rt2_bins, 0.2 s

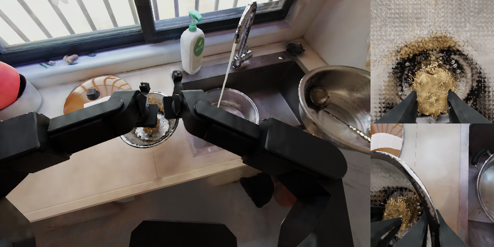R 557 34 328, 38 39 -84, 30 -91 -29, 10. L 516 111 301, 15 -11 -98, -5 -99 10, 37. Camera 247 -35 811, 47 4 -88, 4 -100 -2

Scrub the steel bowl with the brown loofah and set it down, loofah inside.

0 128 128 128 128 128 128 255 128 128 125 128 128 128 203
